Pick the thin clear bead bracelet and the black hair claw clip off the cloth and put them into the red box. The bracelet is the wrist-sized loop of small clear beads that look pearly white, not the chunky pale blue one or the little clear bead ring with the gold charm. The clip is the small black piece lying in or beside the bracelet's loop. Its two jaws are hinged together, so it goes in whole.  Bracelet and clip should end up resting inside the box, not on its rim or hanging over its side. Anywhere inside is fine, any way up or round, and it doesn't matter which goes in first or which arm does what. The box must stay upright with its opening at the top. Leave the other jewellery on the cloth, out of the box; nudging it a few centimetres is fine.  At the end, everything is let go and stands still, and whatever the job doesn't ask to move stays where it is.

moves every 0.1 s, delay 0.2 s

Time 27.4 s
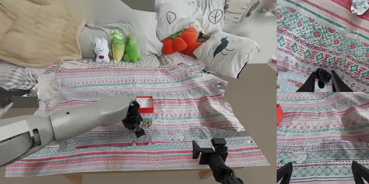C544 R574652323499535594600501500089e568642164 L490674351500600500411500454024e405594288 E500544

L502496499500501500506
L502492499
L501485500
L501480501
L501472503
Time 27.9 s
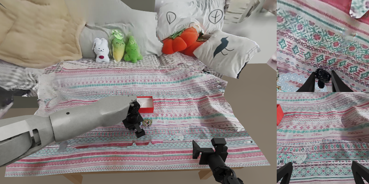C544 R574652323499535594600501500089e568642164 L490673350499600499411499455024e405593289 E500544

L500467505
L500468504
L500472504
L499479503
L500484502
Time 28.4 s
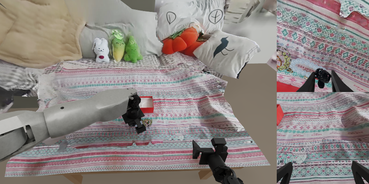C544 R574652323499535594600501500089e568642164 L491660351499600500411499455024e403589290 E500544

L500491501
L500496501
L500498501
L500498501
L500498501
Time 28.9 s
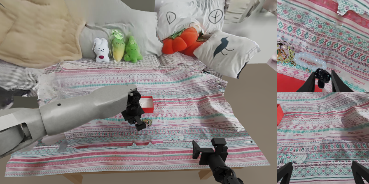C544 R574652323499535594600501500089e568642164 L491657351499600500411499455024e402588290 E500544

L500498501
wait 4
L502499504
L504498509500499500500
L510495520500498500500
L515493529500497499500
L521493534501497499500
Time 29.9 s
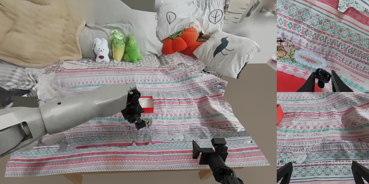C544 R574652323499535594600501500089e568642164 L490656354499600499412499452024e405587292 E500544

L521494534501497500500
L517497527
L518498527500498500500e528493516
L518499531500496500500e531493517
L517498532500496500500
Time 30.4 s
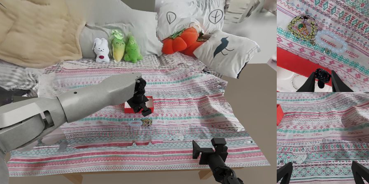C544 R574652323499535594600501500089e568642164 L497654369500600500415499447024e417586299 E500544

L520499529500497499500
L520501531500496499500
L518502528500496500500
L518507524
L516511520501499500500
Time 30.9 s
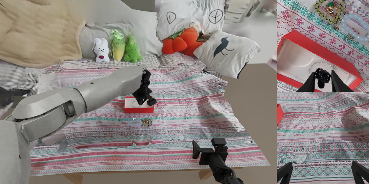C544 R574652323499535594600501500089e568642164 L503654385499600499420499440024e431585305 E500544

L514514516
L509510508
L505512503
L503514501
L501515501
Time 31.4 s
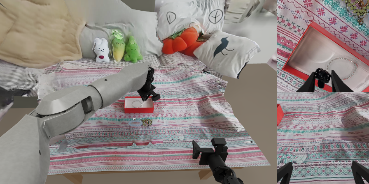C544 R574652323499535594600501500089e568642164 L509657392500600501421501439024e442585307 E500544

L502515498
L503515497
L503512497
L502511498
L502512498
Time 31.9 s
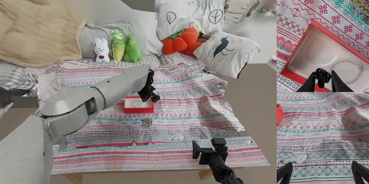C544 R574652323499535594600501500089e568642164 L508661393500600501421501439024e445586307 E500544

L502511498
L502509496499500500514
L502507496499500500514
L502505497499500500510
L502504498
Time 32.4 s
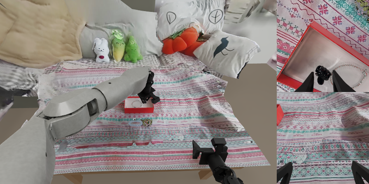C544 R574652323499535594600501500089e568642164 L508663393500600501421500439036e446587307 E500544

L502504498
L503504498
L502505498
L502504498
L502504497
L502504497
L502504497
L501504498
L501504498
L502504498
L502504497
L502498497
L502491498
L501478496
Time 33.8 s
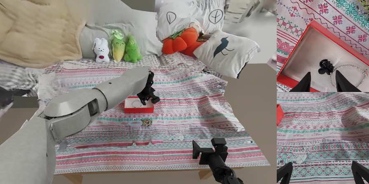C544 R574652323499535594600501500089e568642164 L508663393500600500421500439037e445587307 E500544

L499467496
L494460492501500500520
L492461488502500500520
L492475485501500500519
L493486488500500500509
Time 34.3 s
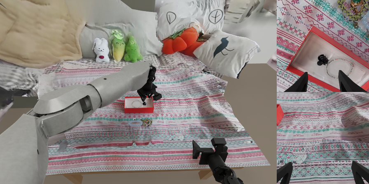C544 R574652323499535594600501500089e568642164 L509649388500600500420500440055e439583308 E500544

L496496493500500500505
L497501497
L499503499
L500503499
L500503499
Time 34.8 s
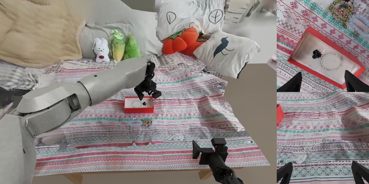C544 R574652323499535594600501500089e568642164 L507644386500600501420501440064e433581307 E500544

L500503499
L500503499
L500502499
hold
hold
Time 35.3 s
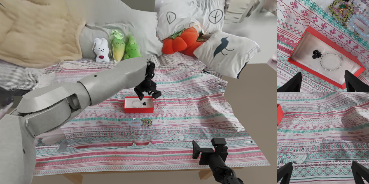C544 R574652323499535594600501500089e568642164 L507644386500600501420501440064e433581307 E500544

hold
hold
hold
hold
hold
